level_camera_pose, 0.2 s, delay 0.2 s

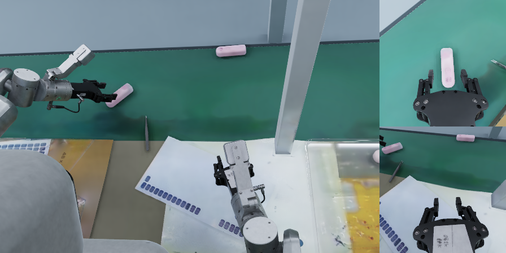R -5 739 370, -20 42 88, 98 0 22, 34. L -359 781 648, 52 70 48, 67 1 -74, 55. Camera 830, -11 84 54, 99 13 0
R499685342480542588598500522034 L410695412552570548567501426055

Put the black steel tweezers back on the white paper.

R497684344480540589598501521034 L410695412552571548567501426055
